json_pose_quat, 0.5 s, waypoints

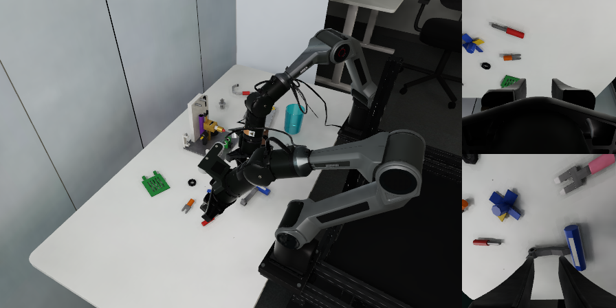R 225 102 79, -5 29 -96, -43 -87 -24, 28. L 215 320 177, 57 5 -82, -7 100 1, 33. Camera -106 758 851, 37 -63 -69, -86 -51 0
{"right": {"position": [0.225, 0.102, 0.079], "rotation": [0.136, -0.965, 0.217, 0.054], "gripper": 0.028}, "left": {"position": [0.215, 0.320, 0.177], "rotation": [0.297, -0.034, 0.954, 0.014], "gripper": 0.033}}

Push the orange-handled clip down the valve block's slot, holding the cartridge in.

{"right": {"position": [0.277, 0.174, 0.079], "rotation": [0.239, -0.830, 0.472, 0.175], "gripper": 0.027}, "left": {"position": [0.216, 0.320, 0.177], "rotation": [0.300, -0.033, 0.953, 0.014], "gripper": 0.034}}
